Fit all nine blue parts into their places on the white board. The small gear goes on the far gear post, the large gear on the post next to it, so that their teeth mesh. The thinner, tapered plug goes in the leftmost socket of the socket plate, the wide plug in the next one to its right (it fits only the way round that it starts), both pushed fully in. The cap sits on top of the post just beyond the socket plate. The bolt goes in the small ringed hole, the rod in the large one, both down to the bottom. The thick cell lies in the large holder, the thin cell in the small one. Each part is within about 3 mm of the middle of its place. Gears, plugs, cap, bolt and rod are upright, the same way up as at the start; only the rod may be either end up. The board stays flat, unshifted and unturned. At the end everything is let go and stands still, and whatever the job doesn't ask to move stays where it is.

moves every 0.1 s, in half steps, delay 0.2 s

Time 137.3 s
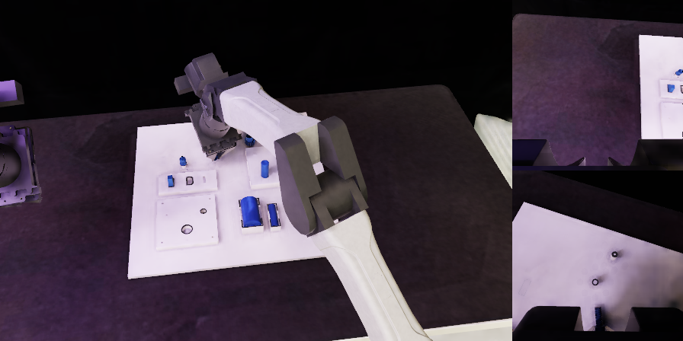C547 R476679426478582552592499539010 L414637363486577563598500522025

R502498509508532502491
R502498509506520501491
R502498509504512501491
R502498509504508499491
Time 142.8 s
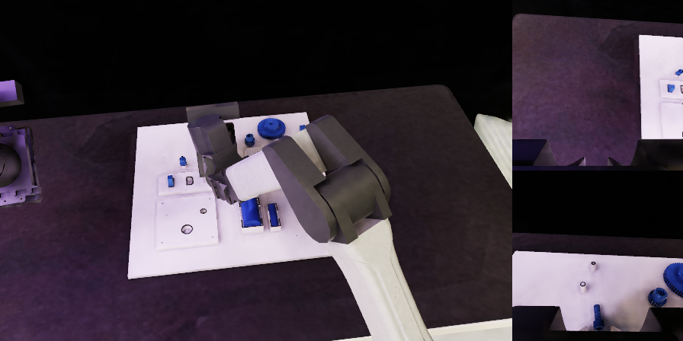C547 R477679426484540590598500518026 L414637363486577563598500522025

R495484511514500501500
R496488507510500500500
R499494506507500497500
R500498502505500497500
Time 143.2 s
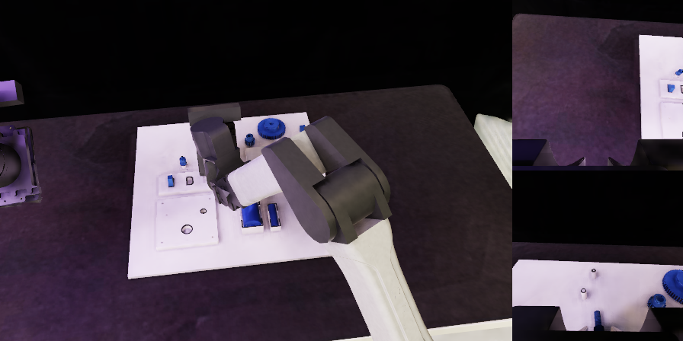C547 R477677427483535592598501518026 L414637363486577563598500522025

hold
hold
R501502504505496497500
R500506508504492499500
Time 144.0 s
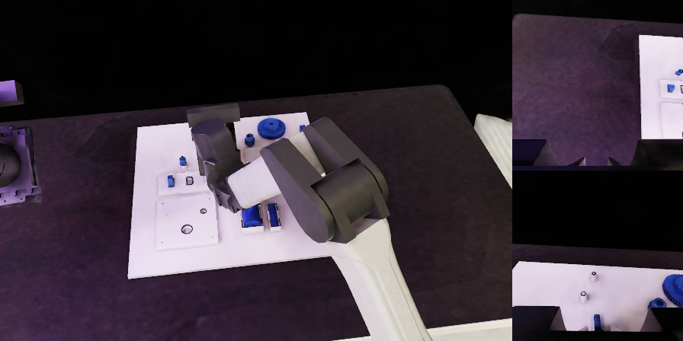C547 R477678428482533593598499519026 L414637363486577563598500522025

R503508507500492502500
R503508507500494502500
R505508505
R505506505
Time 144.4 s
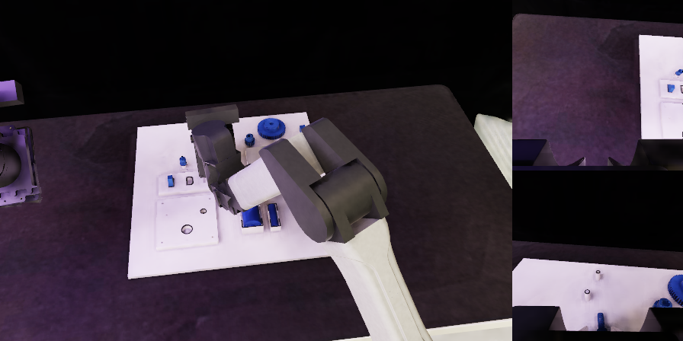C547 R476678428480533592598500522026 L414637363486577563598500522025

R505504505
R505502505
R505502505
R505502505
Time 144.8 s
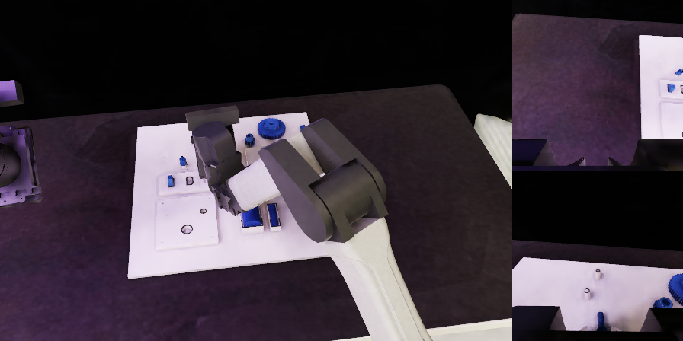C547 R476679428479533592598500522026 L414637363486577563598500522025

R503502503
hold
hold
hold
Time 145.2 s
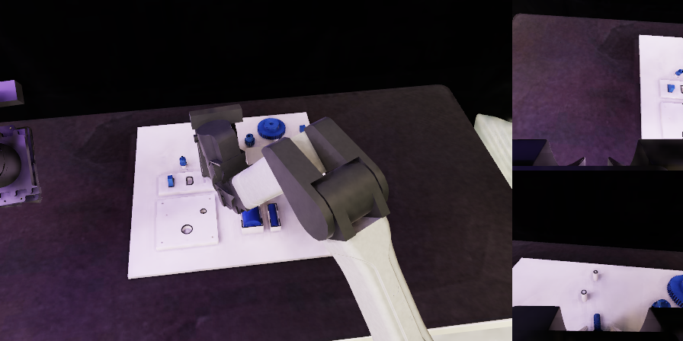C547 R477679429478533592597500523026 L414637363486577563598500522025

hold
hold
R498500500500500500475
R498500500500500500475
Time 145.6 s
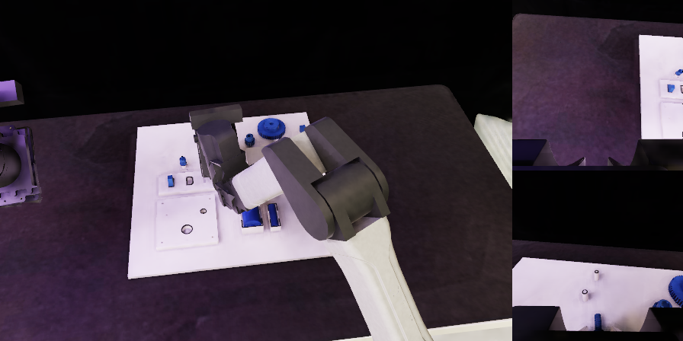C547 R477679429478533592597500523026 L414637363486577563598500522025

R498500500500500500489
R500500500500500500491
R500500500500500500491
R500500500500500500491
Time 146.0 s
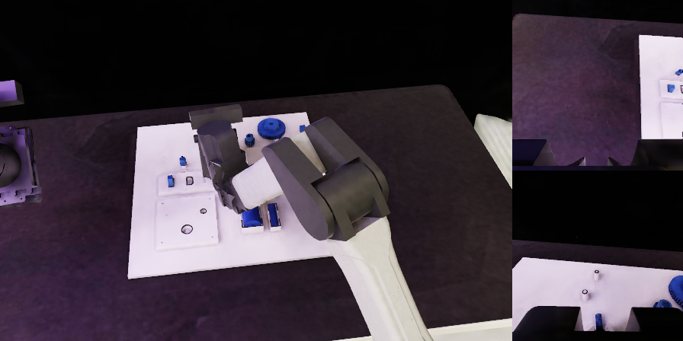C547 R477679429478533592597500524010 L414637363486577563598500522025

R500488500
R500476500
R500464500
R500450500
R500432500502500500491
R500414502503500503491
R510408502498500500491
R518404504494500499491
R526414504486500497491
R536424506481500494491
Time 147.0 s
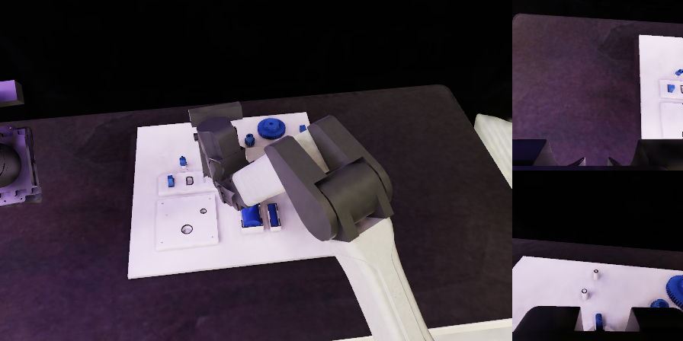C547 R477677427478537590597499524010 L414637363486577563598500522025

R541434501477502493491
R543442491473500492491
R543440481471500494491
R544434475471500494491
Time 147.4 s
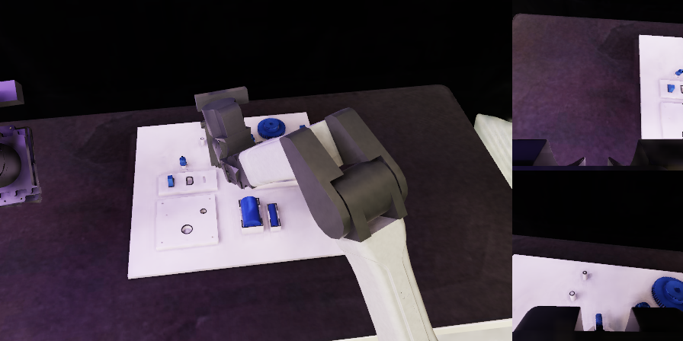C547 R483675428481547586597497523010 L414637363486577563598500522025

R545422471472500496491
R546414469474502498491
R547406463475502501491
R548402459475504501491
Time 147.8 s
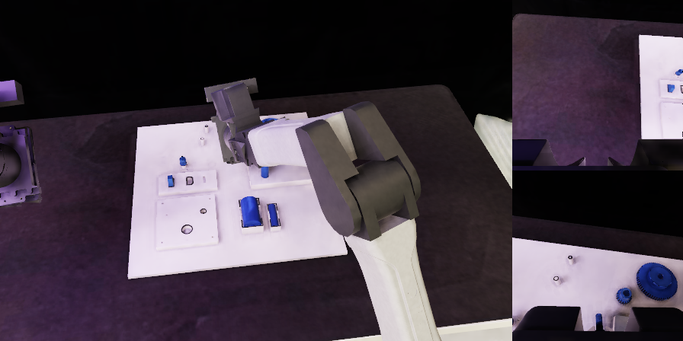C547 R490673425484562577597495524010 L414637363486577563598500522025

R549410451473504500491
R551418446469504499491
R552430438467506501491
R554438430463506500491
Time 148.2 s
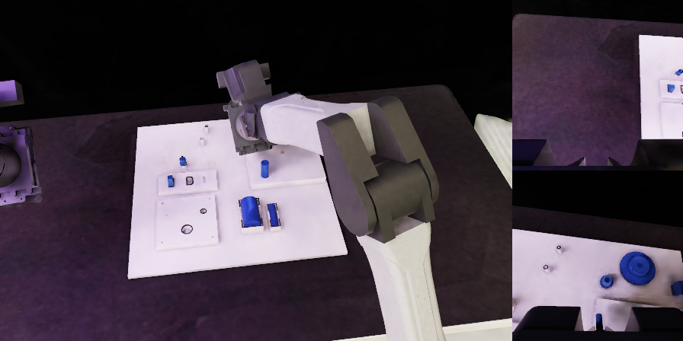C547 R497668421486572568597496524010 L414637363486577563598500522025

R555448424461508500491
R554450422460508497491
R550462419458508497491
R550476413454508496491
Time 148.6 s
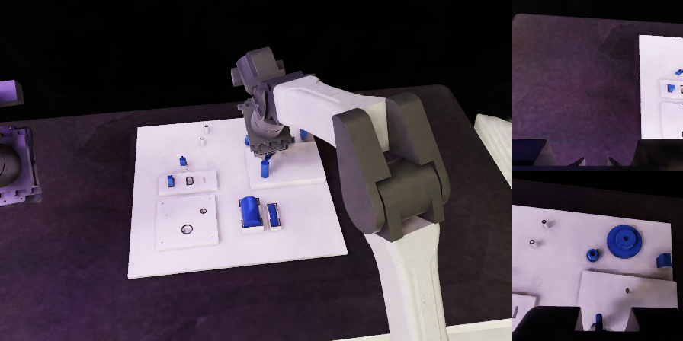C547 R505667413490584554598497522010 L414637363486577563598500522025

R548490410450510495491
R548500412448510495491
R546504412446512494491
R547510408442512494491
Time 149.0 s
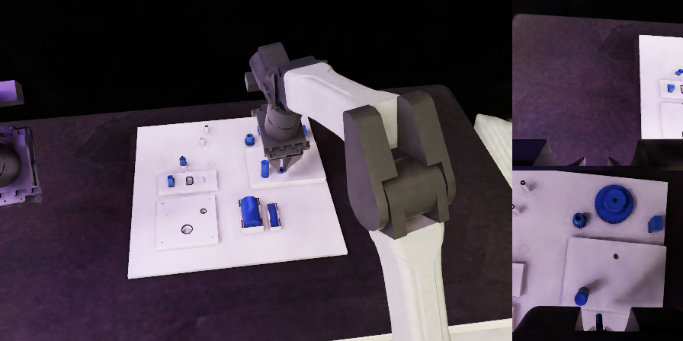C547 R511667404494593535598499520010 L414637363486577563598500522025

R546504402440512493491
R544492403442514494491
R538482408446514494491
R532476419452514494491
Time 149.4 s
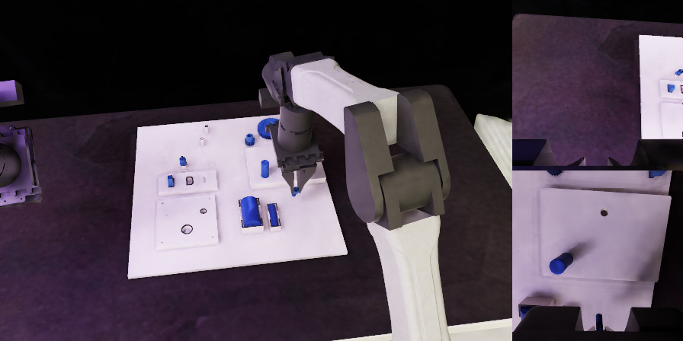C547 R518671393499599510599500516010 L414637363486577563598500522025

R525476430460512495491
R518484445466510495491
R513490458474508496491
R509492469480508498491
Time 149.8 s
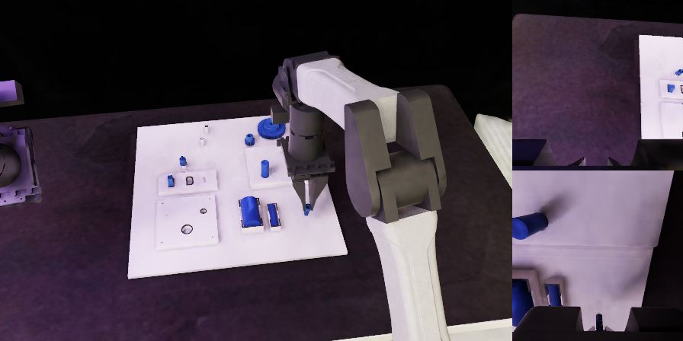C547 R522671384502600491599500513010 L414637363486577563598500522025

R507494479486508499491
R505494487490508498491
R505494489494508499491
R504498491494506499491
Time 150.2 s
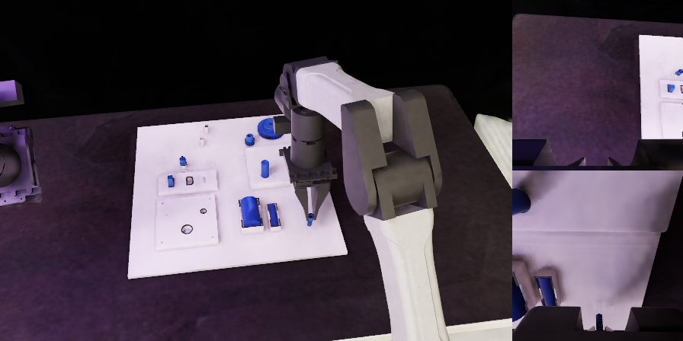C547 R522673381502599484599500512010 L414637363486577563598500522025

R504500491496506499491
R504502491496506499491
R504502491496506499491
R503498495498506500491
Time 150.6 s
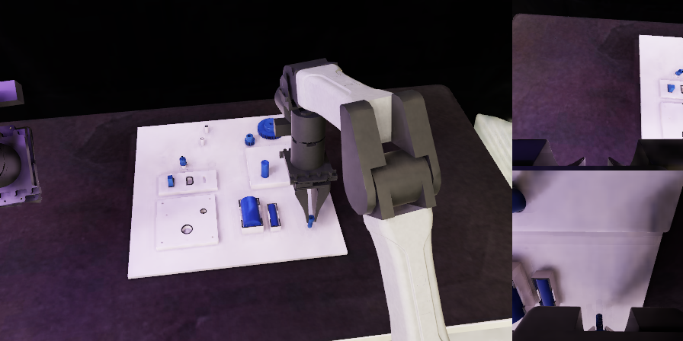C547 R523674380503598483599499512010 L414637363486577563598500522025

R503496497498506500491
R503496497498506500491
R502494498498506500491
R500496498
hold
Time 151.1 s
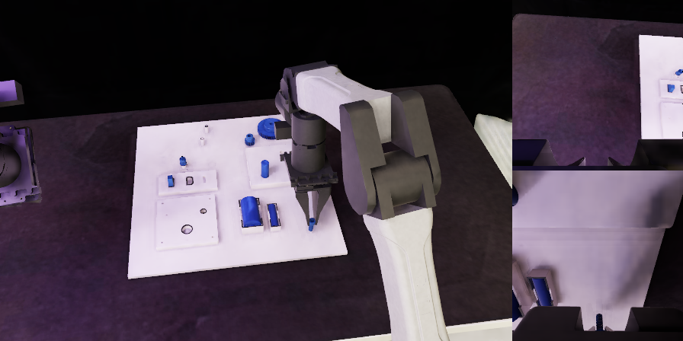C547 R523674380503598482599499511009 L414637363486577563598500522025

hold
hold
hold
hold
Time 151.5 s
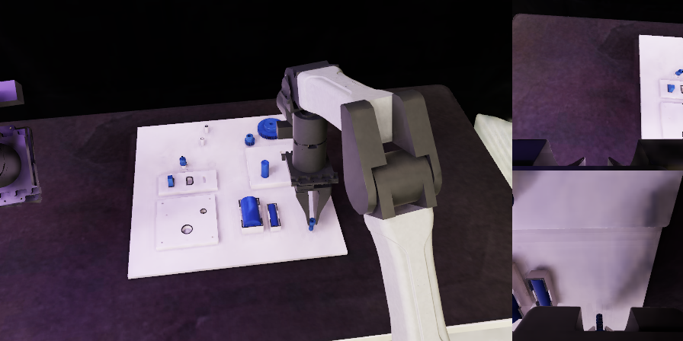C547 R523674380502598482600499510009 L414637363486577563598500522025

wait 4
R500502500
R500506500
R500508500
R500512500
R500512500
R500514500
R500516500
R500518500
R500516500
R500516500
R500514500
R500514500
R500512500
R500512502
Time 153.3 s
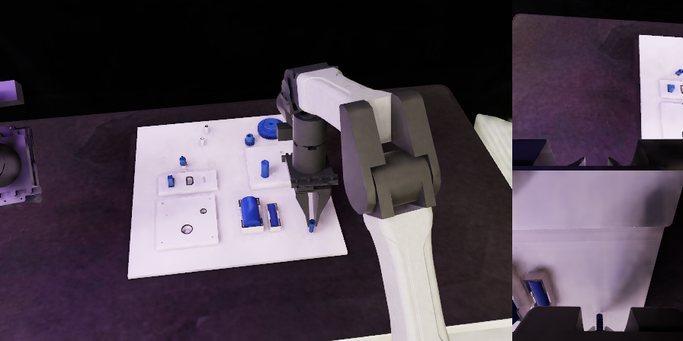C547 R523675379503598481600499509009 L414637363486577563598500522025

R499508504
R499504504
hold
hold
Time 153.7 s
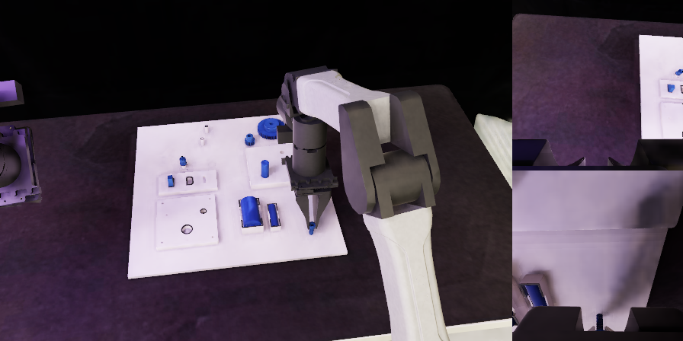C547 R523676379503598481600499509009 L414637363486577563598500522025

R500502502502500500514
R500502502502500500505
hold
R500496502500500500493
R500494500
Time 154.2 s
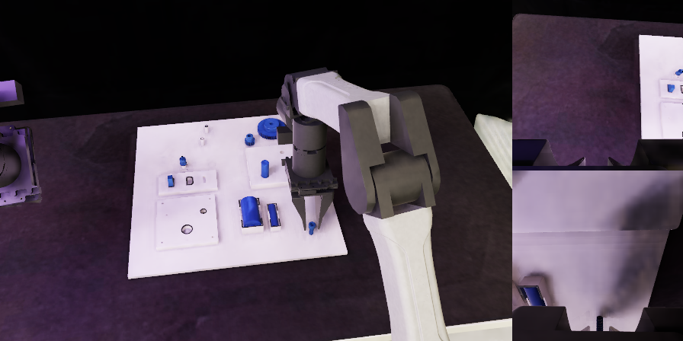C547 R523677379503598481600499509010 L414637363486577563598500522025

R502494500
R502494500
R502494500
R500494502500500500506
R499496504502500500506
R499496504
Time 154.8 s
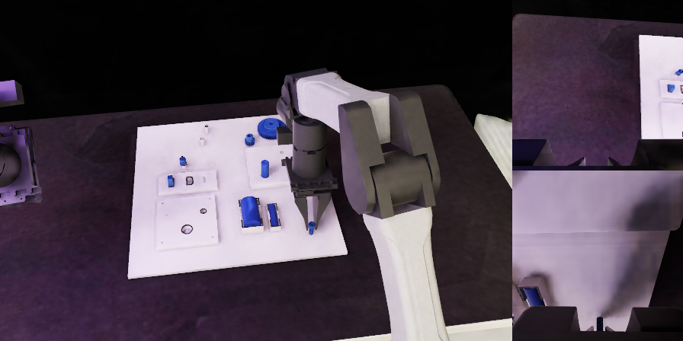C547 R523677380503598481600499509015 L414637363486577563598500522025

R500496502
R500496502
R500496502
R500496502502500500510
R502496502500500500510
R500496502500500500506
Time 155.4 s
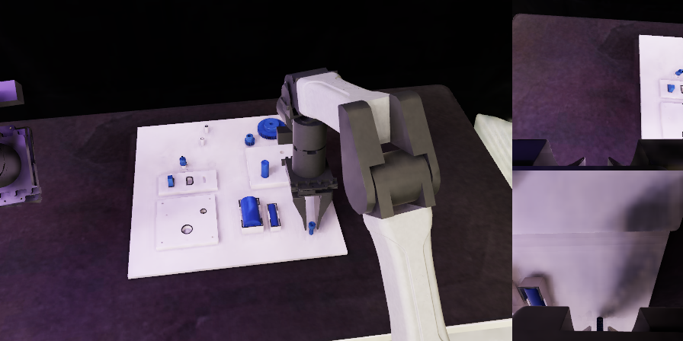C547 R523677380502598481600499509023 L414637363486577563598500522025

hold
R503500497
R503502495
R503494495
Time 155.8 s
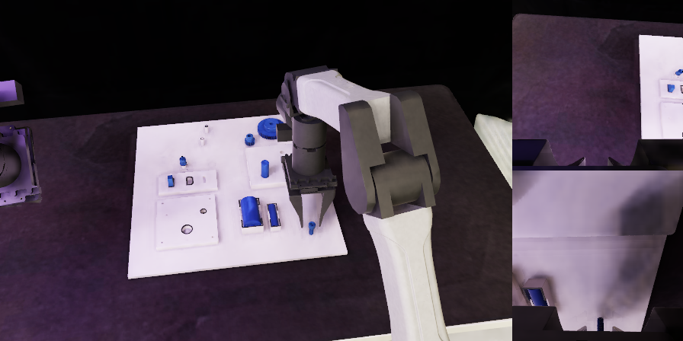C547 R523677381502598483600500509029 L414637363486577563598500522025

R501486494
R501474494
R501464494
R502454492502498500500
R503446488504498501500
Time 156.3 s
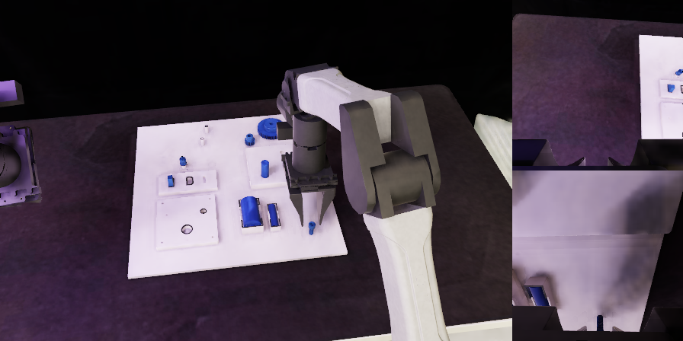C547 R523675381502598483600500509029 L414637363486577563598500522025

R503448486512496503500
R503444488523494505500
R503448486533492507500
R501462494539490508500
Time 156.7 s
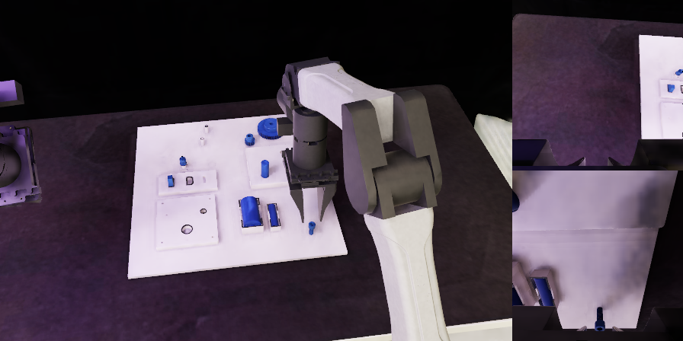C547 R523671379502599484600500509029 L414637363486577563598500522025

R499478506545488508500
R497488516547486508500
R494492517549486509500
R494488519552486507500
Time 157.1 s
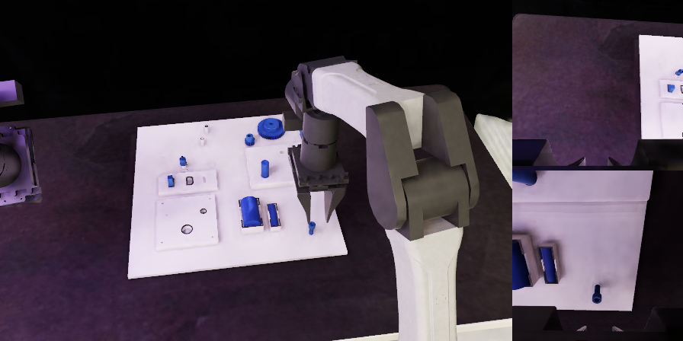C547 R525667375498600497599503512029 L414637363486577563598500522025

R493486521554486508500
R491484521556484506500
R491484523556484506500
R491482521556484506500
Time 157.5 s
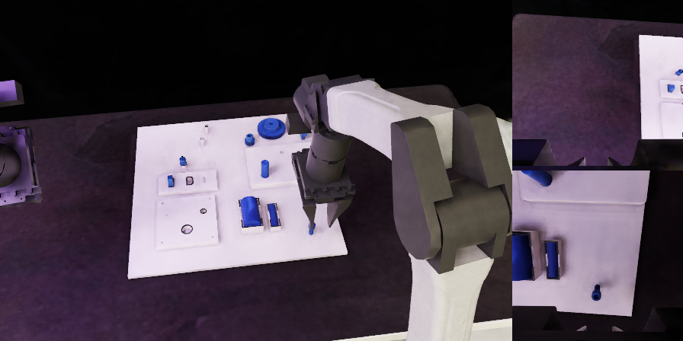C547 R526667373492599515599505516029 L414637363486577563598500522025

R493482521558486506500
R493480521558486506500
R494480519558486506500
R493478521558486504500
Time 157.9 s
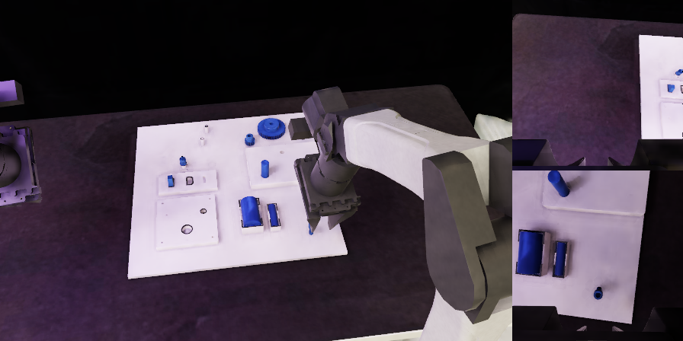C547 R526667371487593535597506523029 L414637363486577563598500522025

R493482521558486504500
R492484519556486506500
R491490521544490503500
R491492523534492501500
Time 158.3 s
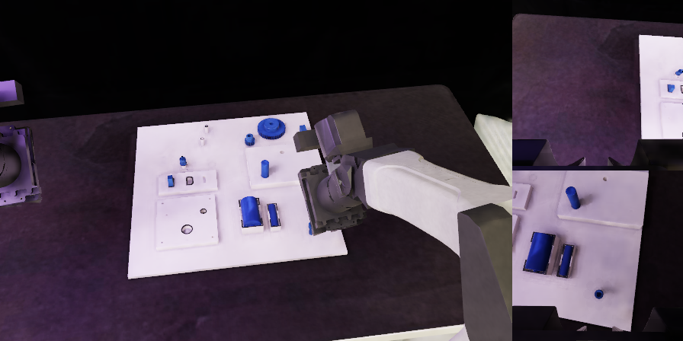C547 R526667371481582553596504529029 L414637363486577563598500522025

R491494525527494500500
R492498517520496500500
R494498509516496499500
R495496505513498499500
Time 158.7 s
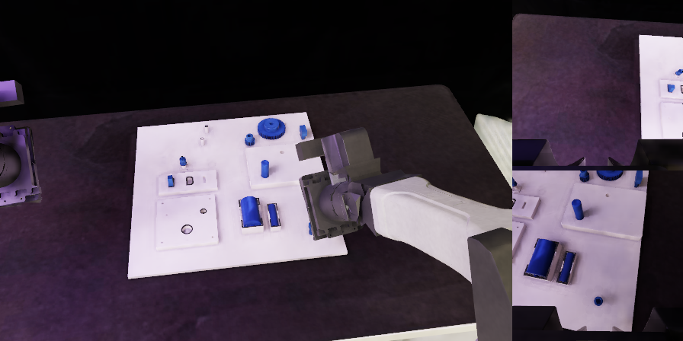C547 R526668373478576561595502531029 L414637363486577563598500522025

R495494503511498498500
R496494501509498498500
R496496501509498498500
R496496499509498498500
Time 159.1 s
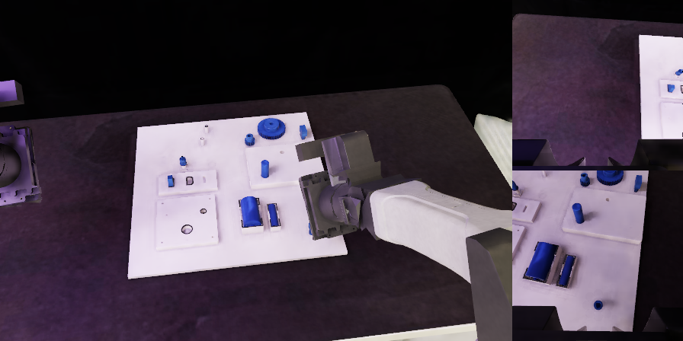C547 R526668373478575562595502531029 L414637363486577563598500522025

R498496500507498497500
R502494500507498497500
R501494504
hold
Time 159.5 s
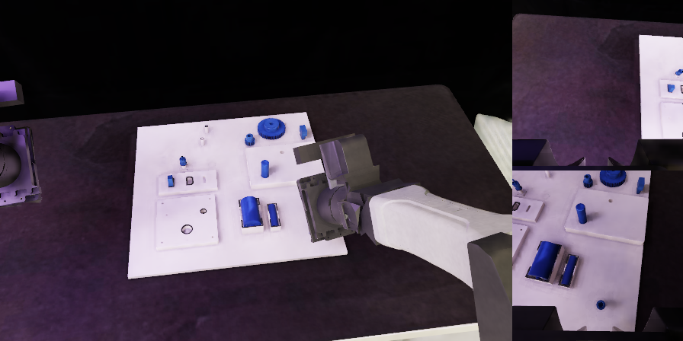C547 R525668373477574564594501533029 L414637363486577563598500522025

hold
hold
R501504496
R500504498
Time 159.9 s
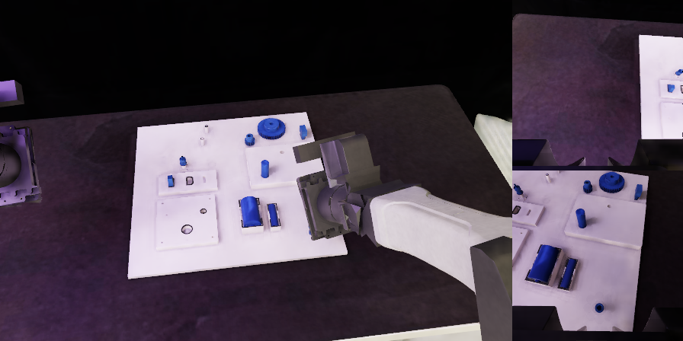C547 R525668374478573565594500533029 L414637363486577563598500522025

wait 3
R495508511
R491516523
R489522532
R488526534
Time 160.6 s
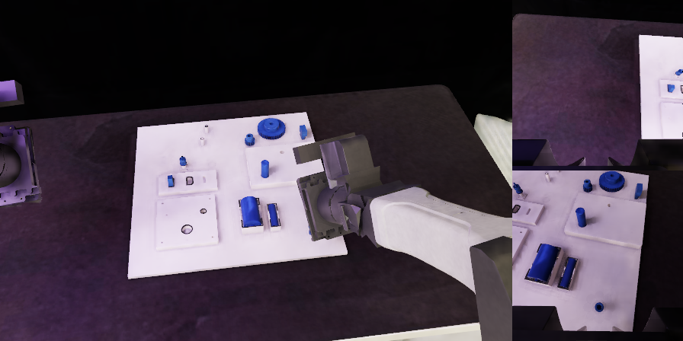C547 R525668374477572565594500533029 L414637363486577563598500522025

R489516532
R489506532
R489502532
R490502528
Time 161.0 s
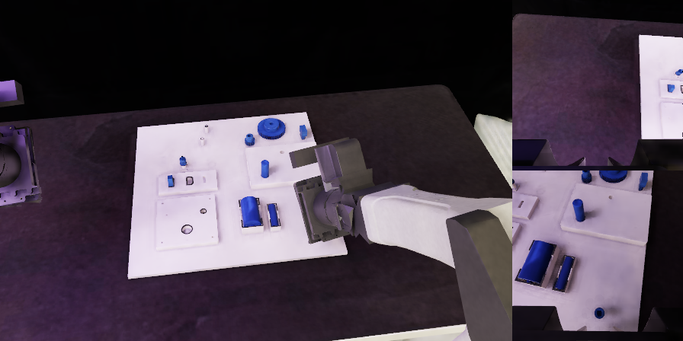C547 R524673376478574563594500533029 L414637363486577563598500522025

R491506525
R491508521
R494510517
R495514513
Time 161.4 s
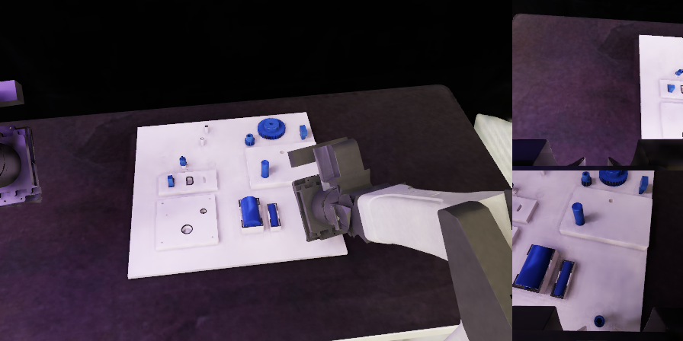C547 R524674378478573564594500533029 L414637363486577563598500522025

R496514509
R497514505
R497514503
R500516502
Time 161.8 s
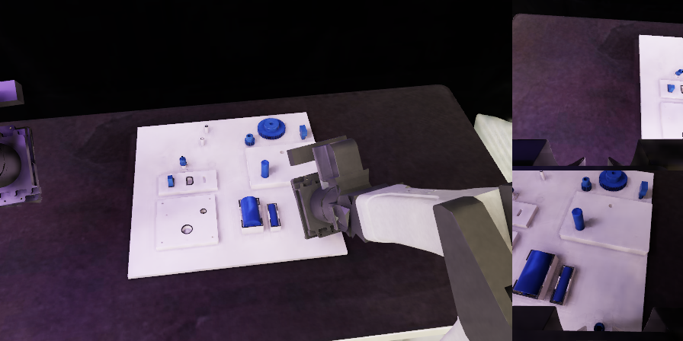C547 R523674379477572566594500533029 L414637363486577563598500522025

R500516500
R500516500
R500512500
R500506502
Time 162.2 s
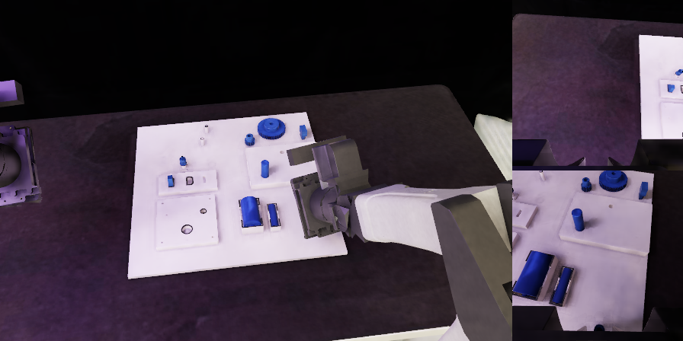C547 R523675379477572565594500533029 L414637363486577563598500522025

hold
R497498503
R497496503
R499496504
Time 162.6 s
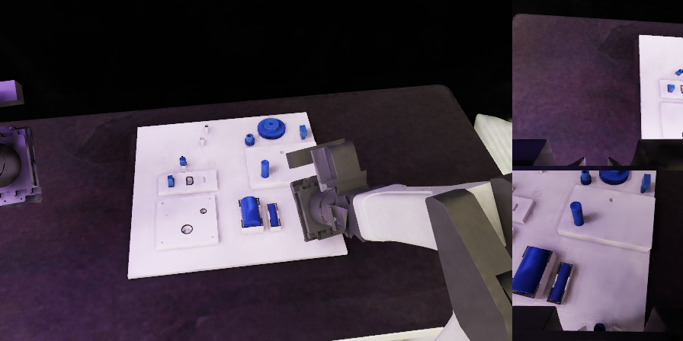C547 R523676379478573564594500533029 L414637363486577563598500522025

R499496504
R497496503
R497496503
R497496503
R499496504
R497496503500500500472
R499496504500500500472
R500498502500500500486
R500500498500500500492
R501502496498500500492
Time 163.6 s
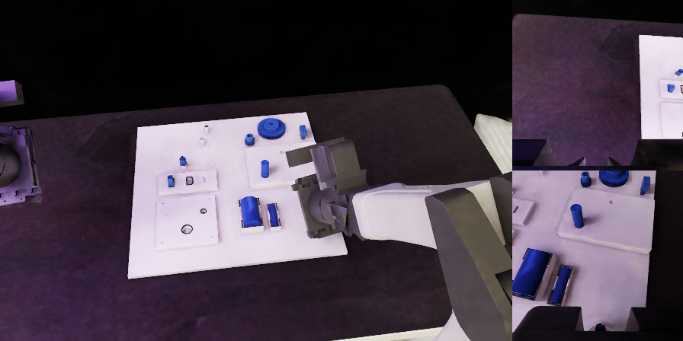C547 R523676380478573565594500533009 L414637363486577563598500522025

R501502496498500500492
R501488496
R501476496
R497448497
R495426495
R472416496495494497492
R449418497491490496492
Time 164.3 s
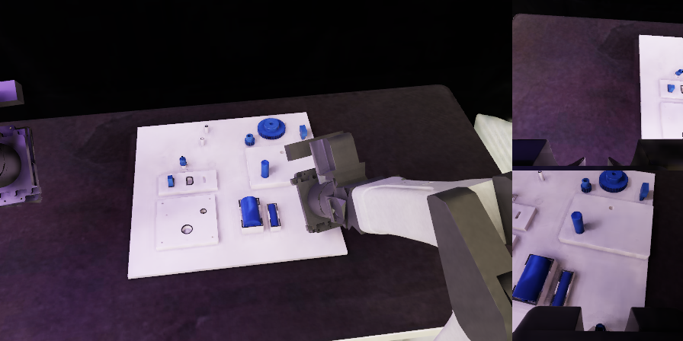C547 R522671382477573565594500533009 L414637363486577563598500522025

R433450496485486493492
R432488491480486489492
R457526482474492486492
R462540479471492483492
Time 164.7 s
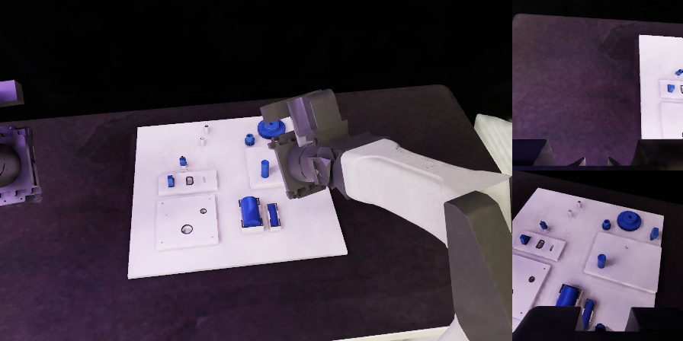C547 R509655387470569565590499543009 L414637363486577563598500522025

R456530486475492484492
R460514493482494490492
R451510498484492490492
R449512497482492490492
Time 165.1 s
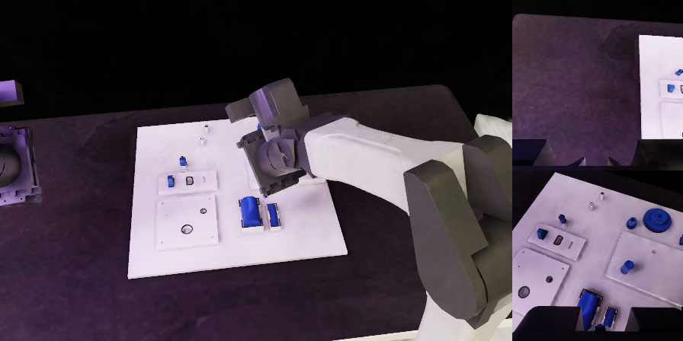C547 R499659388469577556587499550009 L414637363486577563598500522025

R462514496484494490492
R457516493484492488492
R455518490480490488492
R441518499480488488492
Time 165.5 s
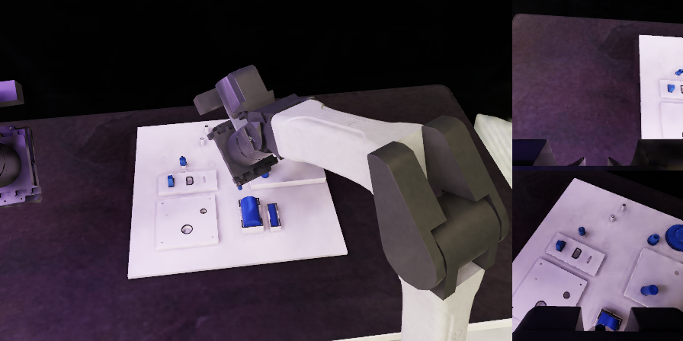C547 R489658390467579552583499555009 L414637363486577563598500522025

R437520499480486488492
R467522485482490488492
R480530479482490488492
R484536478482490488492
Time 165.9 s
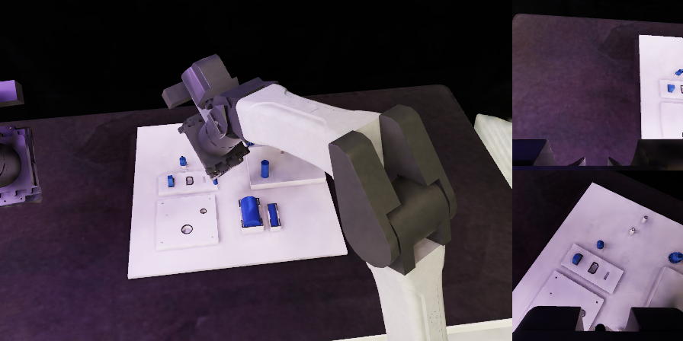C547 R477658395466581547580499560009 L414637363486577563598500522025

R489532485484492490492
R496540483487494493492
R505544477487496493492
R507540477489496494492
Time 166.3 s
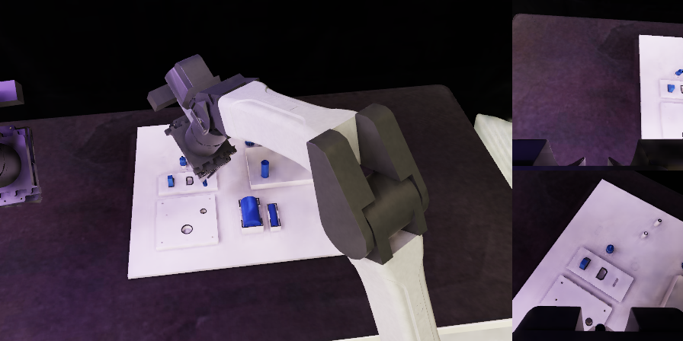C547 R474661395467584543578498562009 L414637363486577563598500522025

R505546477489496494492
R504552474489496494492
R503548476491498496492
R500548480493498496492
